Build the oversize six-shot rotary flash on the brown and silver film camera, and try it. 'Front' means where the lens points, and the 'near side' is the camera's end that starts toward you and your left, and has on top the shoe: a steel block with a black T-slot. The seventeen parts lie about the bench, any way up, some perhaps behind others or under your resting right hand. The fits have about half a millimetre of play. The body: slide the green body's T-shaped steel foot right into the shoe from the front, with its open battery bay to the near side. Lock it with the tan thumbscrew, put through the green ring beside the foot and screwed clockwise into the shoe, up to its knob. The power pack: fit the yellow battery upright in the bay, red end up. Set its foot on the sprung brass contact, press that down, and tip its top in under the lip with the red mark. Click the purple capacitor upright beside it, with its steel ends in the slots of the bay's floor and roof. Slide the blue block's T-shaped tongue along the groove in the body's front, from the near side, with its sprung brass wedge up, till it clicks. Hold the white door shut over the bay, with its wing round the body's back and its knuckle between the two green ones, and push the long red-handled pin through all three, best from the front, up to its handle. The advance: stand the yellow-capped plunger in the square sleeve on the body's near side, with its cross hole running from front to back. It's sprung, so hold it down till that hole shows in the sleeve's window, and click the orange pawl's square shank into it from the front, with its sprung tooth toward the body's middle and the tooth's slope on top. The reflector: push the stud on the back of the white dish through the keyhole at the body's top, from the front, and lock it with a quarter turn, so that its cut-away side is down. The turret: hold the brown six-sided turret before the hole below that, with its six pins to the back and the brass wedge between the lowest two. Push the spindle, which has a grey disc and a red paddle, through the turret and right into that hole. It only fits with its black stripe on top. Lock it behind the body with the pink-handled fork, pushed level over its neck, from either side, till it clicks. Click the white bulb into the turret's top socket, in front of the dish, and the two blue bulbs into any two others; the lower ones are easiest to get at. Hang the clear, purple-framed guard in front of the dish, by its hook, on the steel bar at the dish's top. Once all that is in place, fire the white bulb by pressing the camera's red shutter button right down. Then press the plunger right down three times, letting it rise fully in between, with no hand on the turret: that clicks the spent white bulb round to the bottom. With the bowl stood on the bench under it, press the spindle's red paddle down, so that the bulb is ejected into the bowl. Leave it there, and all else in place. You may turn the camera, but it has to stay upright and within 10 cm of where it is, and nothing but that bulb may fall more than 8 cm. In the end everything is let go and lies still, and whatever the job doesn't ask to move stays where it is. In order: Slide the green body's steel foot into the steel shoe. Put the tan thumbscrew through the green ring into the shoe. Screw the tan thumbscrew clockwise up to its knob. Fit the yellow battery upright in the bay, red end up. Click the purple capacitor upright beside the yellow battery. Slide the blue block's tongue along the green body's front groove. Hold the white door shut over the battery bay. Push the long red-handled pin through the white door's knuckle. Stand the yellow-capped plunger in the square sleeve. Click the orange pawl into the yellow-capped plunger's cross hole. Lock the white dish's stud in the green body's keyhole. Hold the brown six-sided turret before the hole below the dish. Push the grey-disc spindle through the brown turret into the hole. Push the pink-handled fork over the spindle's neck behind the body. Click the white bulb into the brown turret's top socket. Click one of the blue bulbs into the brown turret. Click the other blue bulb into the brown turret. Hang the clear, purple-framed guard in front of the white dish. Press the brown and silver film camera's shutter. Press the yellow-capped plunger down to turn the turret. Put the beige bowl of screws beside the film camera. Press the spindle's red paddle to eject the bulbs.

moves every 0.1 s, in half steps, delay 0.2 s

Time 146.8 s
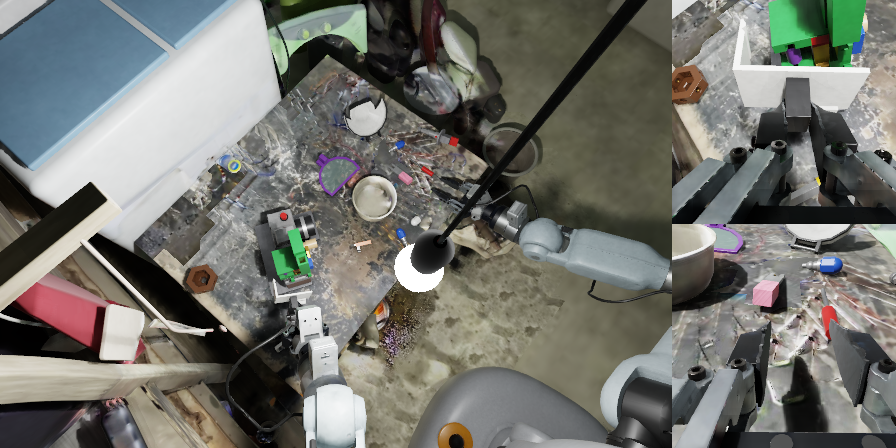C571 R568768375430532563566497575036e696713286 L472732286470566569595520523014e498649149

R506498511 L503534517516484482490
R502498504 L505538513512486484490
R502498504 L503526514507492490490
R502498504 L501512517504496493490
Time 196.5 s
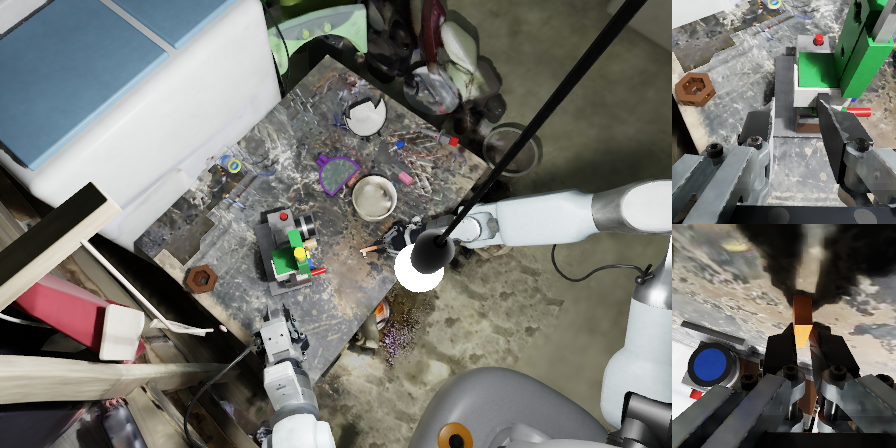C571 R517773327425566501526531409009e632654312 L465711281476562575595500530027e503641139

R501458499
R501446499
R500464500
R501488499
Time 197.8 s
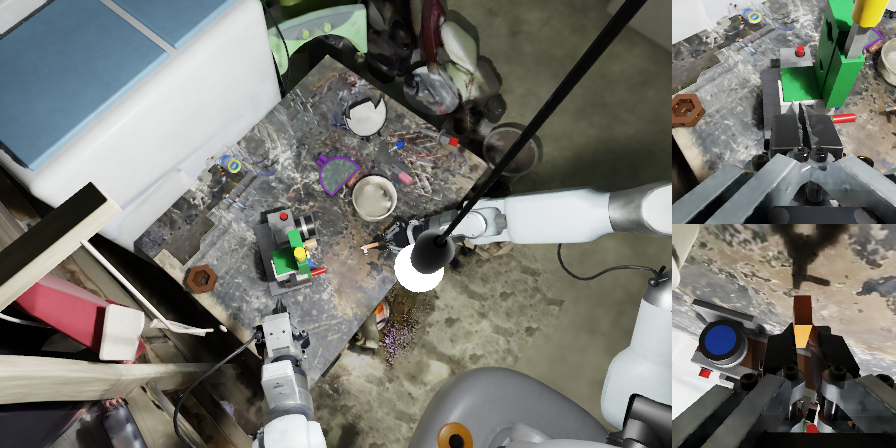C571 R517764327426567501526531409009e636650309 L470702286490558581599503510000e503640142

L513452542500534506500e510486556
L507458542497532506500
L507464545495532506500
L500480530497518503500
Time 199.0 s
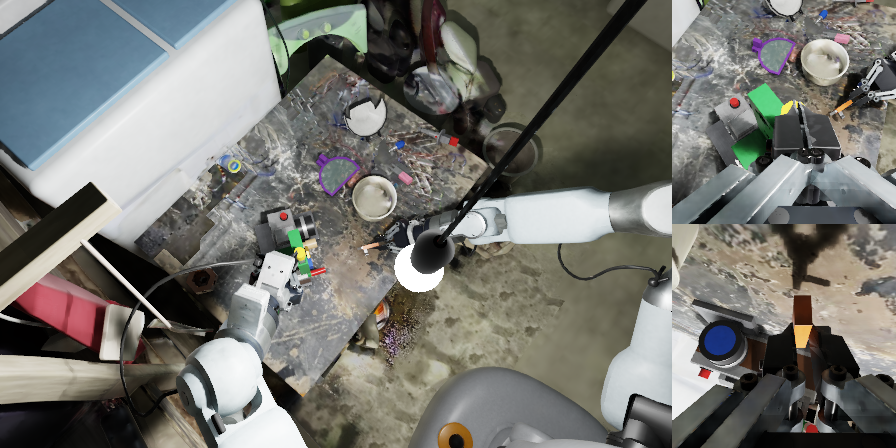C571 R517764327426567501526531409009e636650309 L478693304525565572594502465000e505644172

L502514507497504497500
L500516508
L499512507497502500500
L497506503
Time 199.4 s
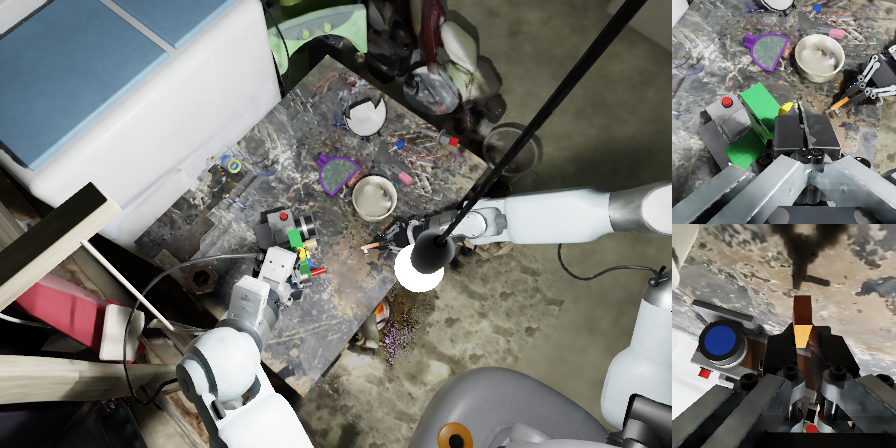C571 R517764327426567501526531409009e636650309 L479695306527566570593500463000e505647175

L497504500e493510502
L496502499e493508496
hold
hold
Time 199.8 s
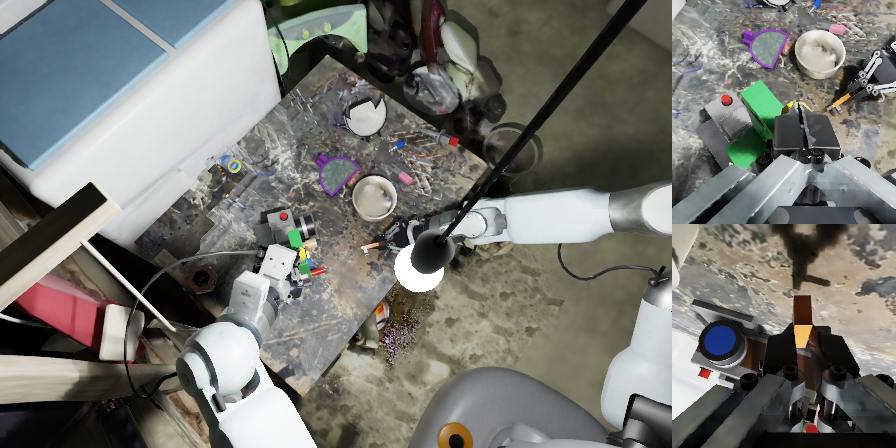C571 R517764327426567501526531409009e636650309 L479696306528567569593500463000e505648177

hold
L500510500
L500516500
L501520499
L501512499
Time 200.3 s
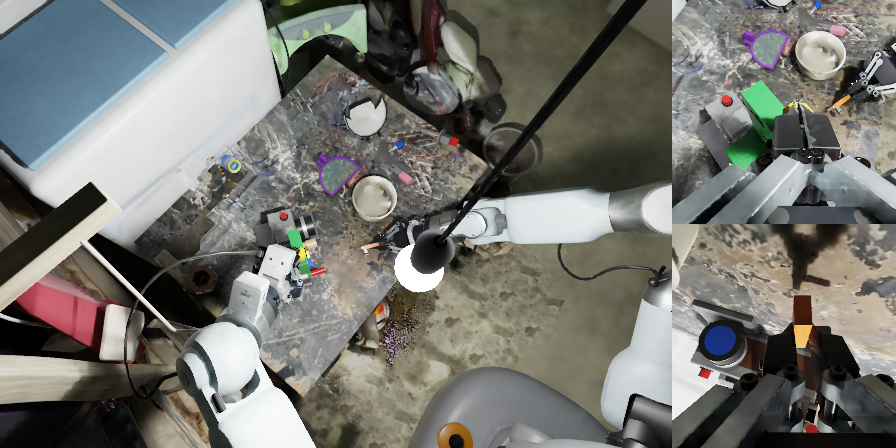C571 R517764327426567501526531409009e636650309 L478698306527567569593500463000e504649177

L501514499
L501516499
L500520497
L503518497
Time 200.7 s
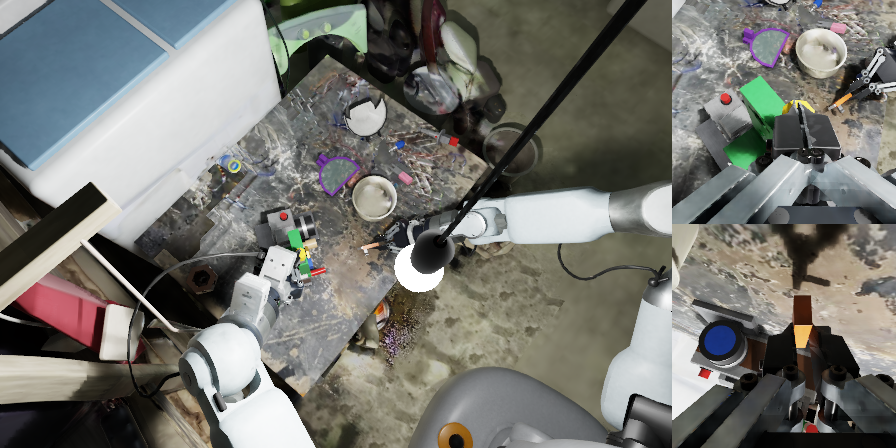C571 R517764327426567501526531409009e636650309 L478699306527567569593501463000e504649176

L501512499
L501506499e493510496
L501504499e493510496
hold
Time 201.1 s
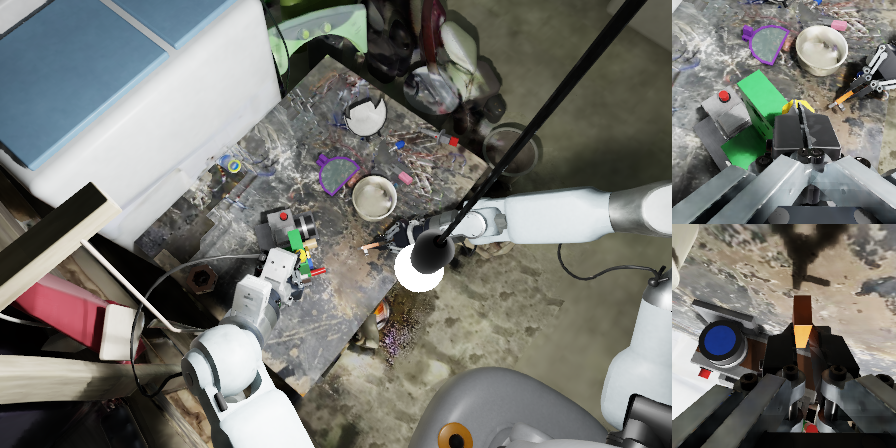C571 R517764327426567501526531409009e636650309 L479701306527567569593501463000e503650175

L500504497
L500506497
L499506499
L500506500
L501506499
L501504499
L501504499
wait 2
R491488495496516502492
R483474486493530504492
R475464471493532504492
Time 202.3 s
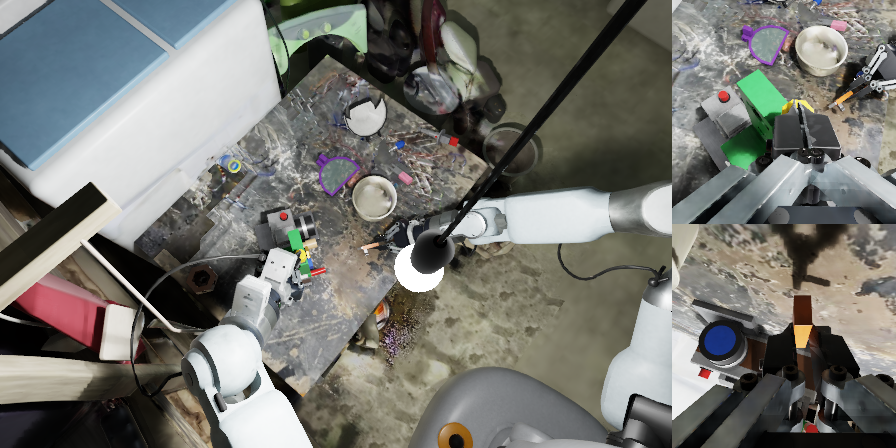C571 R517764328426567505521530407009e636649309 L479701306528567569593500463000e502651175

R476464470493532504492
R475464471493532504492
R475466471493532504492
R475466471493532504492
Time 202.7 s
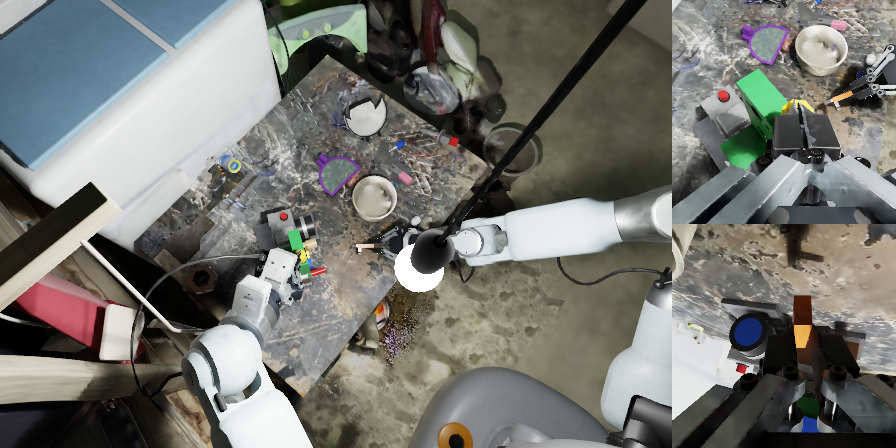C571 R512756324428565523492524403009e635647307 L479701306528567569593500463000e502651175

R478470471493532504492
R476468472493532504492
R474468473493532504492
R472466474493532504492
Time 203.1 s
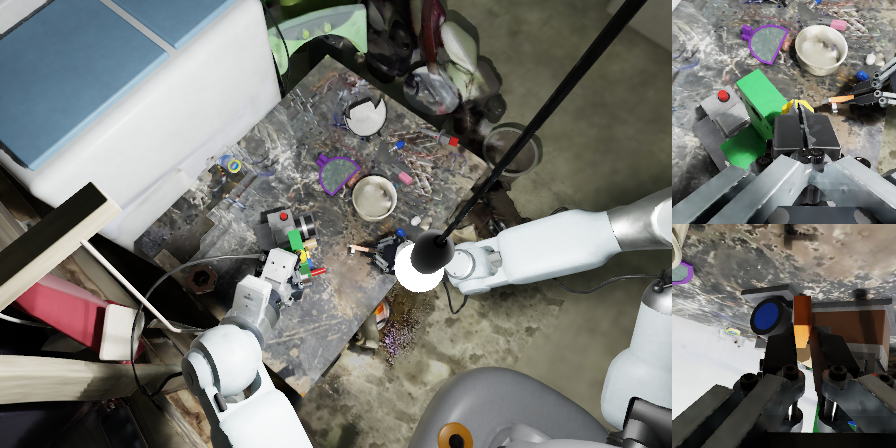C571 R509750321433565536469519407009e629645306 L479701306528567569593500463000e502651175

R472466474493532504492
R472464477495532506492e436476475
R470464480495534506492e434476471
R471464481495534506492
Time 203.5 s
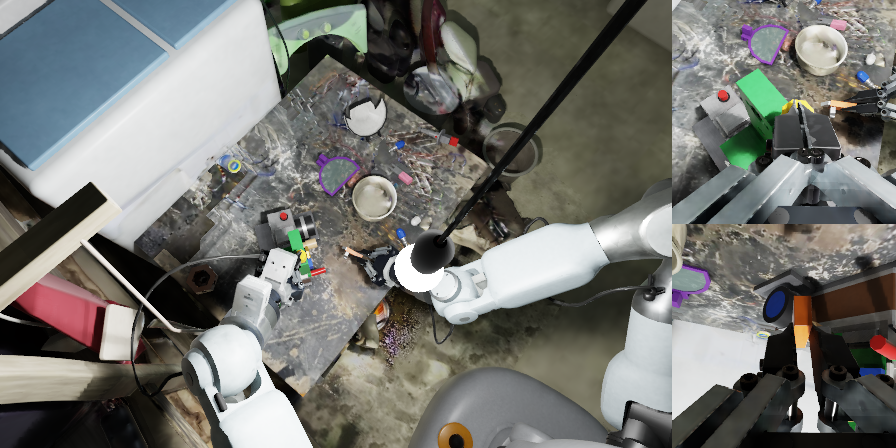C571 R505744316442566548446513417009e619641303 L479701306528567569593500463000e502651175

R470462483495534506492
R470462483495534506492
R470460483495534506492
R470462483495536506492
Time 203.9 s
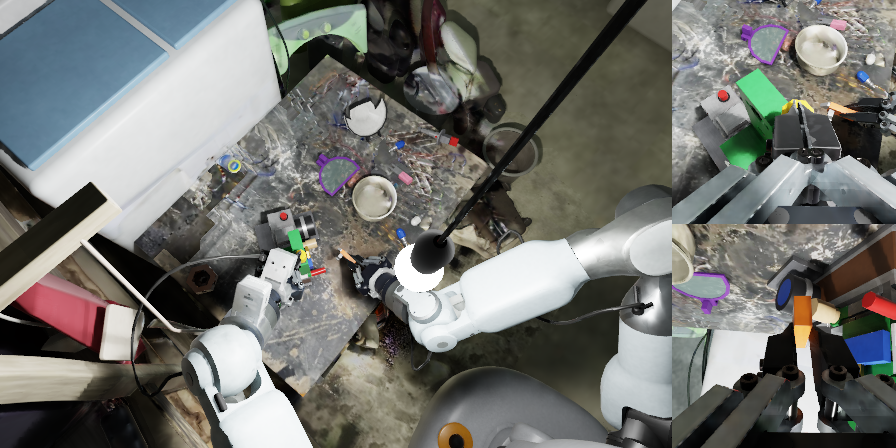C571 R501738312454567559427508433009e606638297 L479701306528567569593500463000e502651175

R468462484493536507492
R465462481493536507492
R466462484493536507492e439490451
R466472487497524506492e452490455
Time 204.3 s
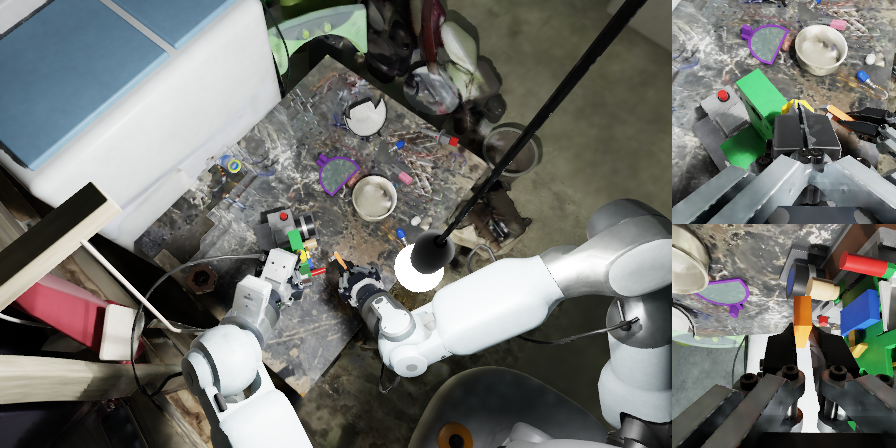C571 R497731308468569566411503454009e595636290 L479701306528567569593500463000e502651175

R473478497499514504492
R483488498497510503492
R484492496499508501492
R484494493499508501492
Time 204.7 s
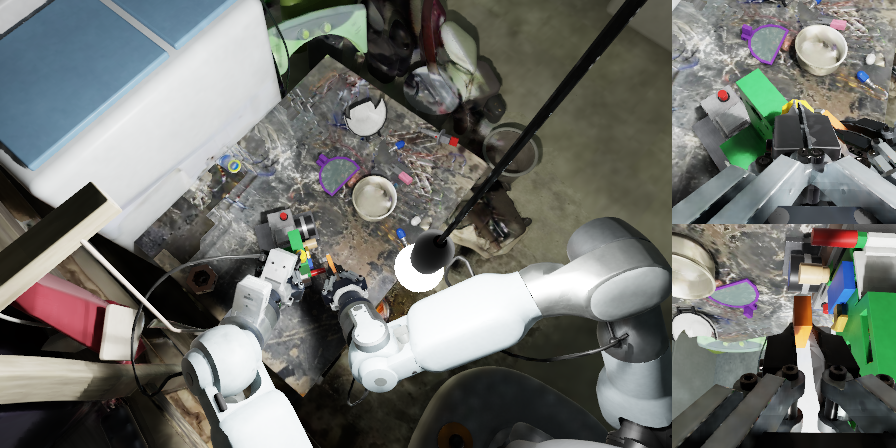C571 R492727306475570567406500465009e587635284 L479701306528567569593500463000e502651175

R486492495499508501492
R486492498500508503492
R490496499e491496486
Re497494492
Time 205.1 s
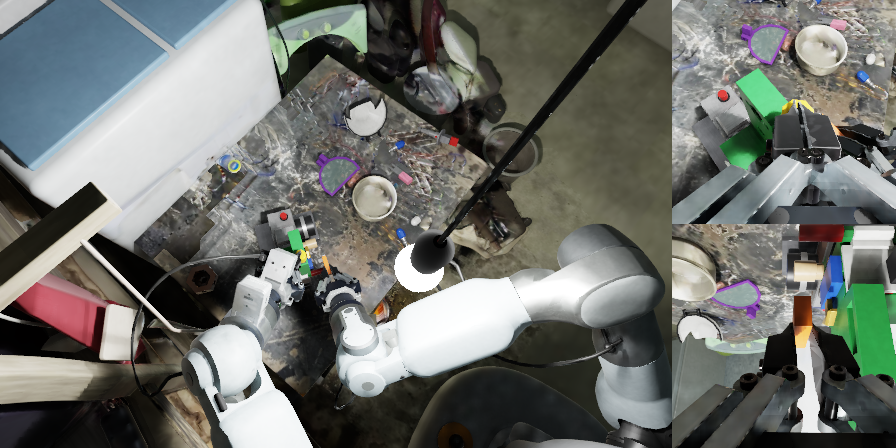C571 R490726305478570568405500470009e584635282 L479701306528567569593500463000e502651175

R499498504
R499496504
R499496501
hold
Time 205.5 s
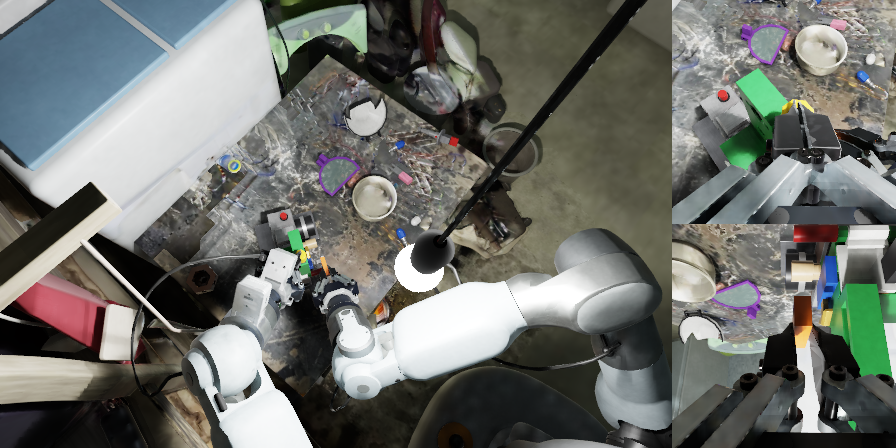C571 R490726305479570568404499471009e583635280 L479701306528567569593500463000e502651175

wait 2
R493498499497500500492
R490498496
R486498495497500497492
R491504495
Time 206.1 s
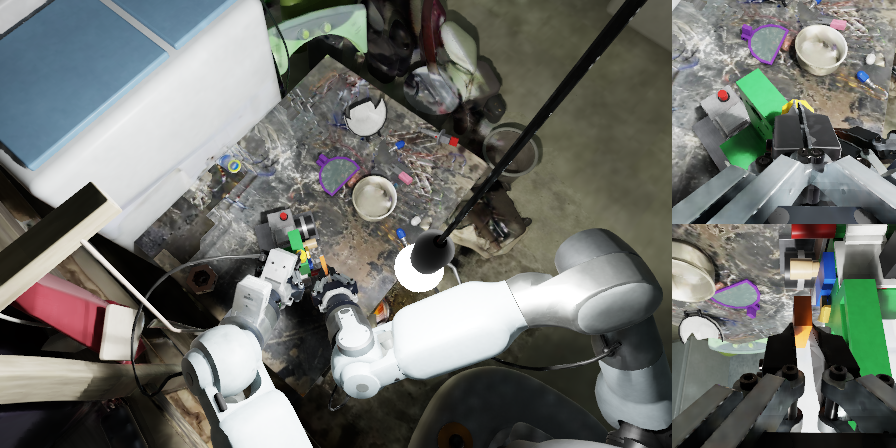C571 R488725305478570568404498471009e583635280 L479701306528567569593500463000e502651175

R494502497
R500504497
R500504497
R501504499
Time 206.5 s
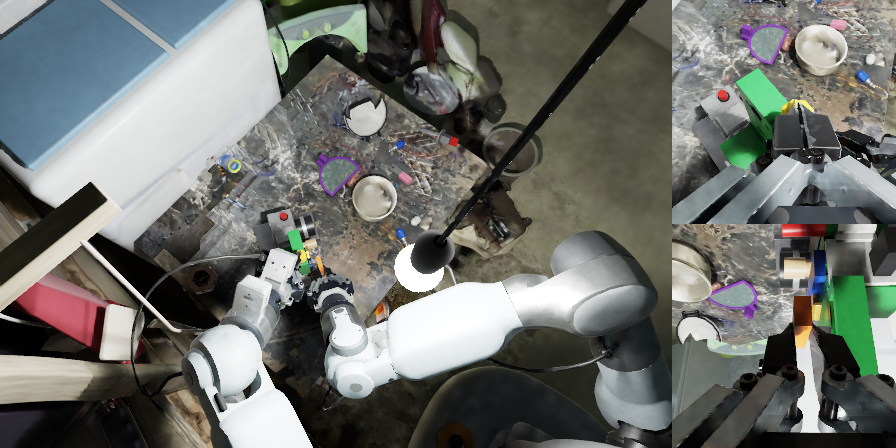C571 R487725304479571567404500471009e581636279 L479701306528567569593500463000e502651175

R501504499
R501504499
R501504499
R501504499
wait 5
R501502499
hold
hold
hold
hold
R496500499
R490500496501502501492
R486500495
R484498496
R490498499
R494498500
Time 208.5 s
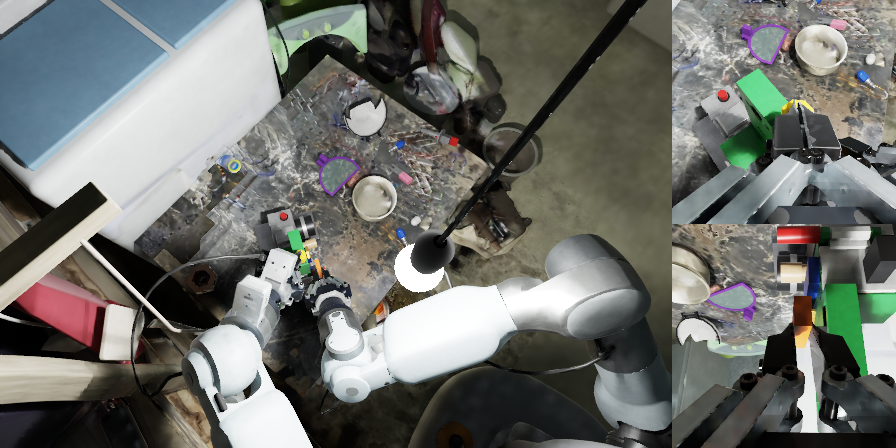C571 R486726303480571568404500472009e580636279 L479701306528567569593500463000e502651175

hold
hold
R491498497
R487498496
R486500495
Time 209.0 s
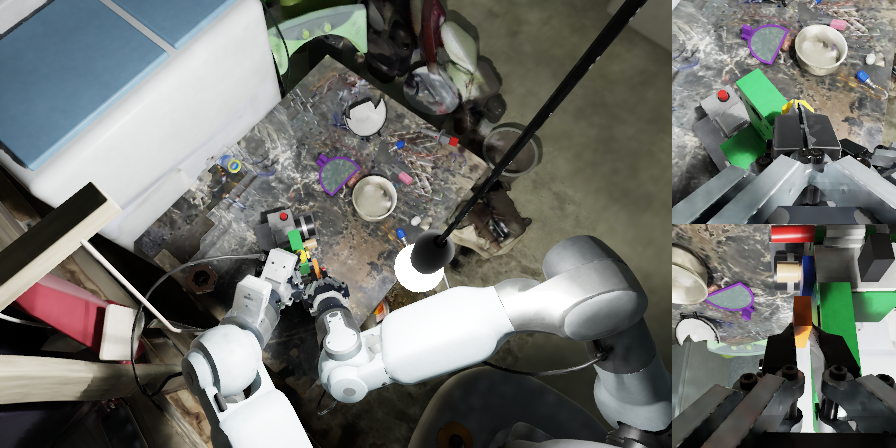C571 R485726303480571568404499472009e579637278 L479702306528567569593500463000e502651175

R483500495
R486500495
R494498497
R496498499
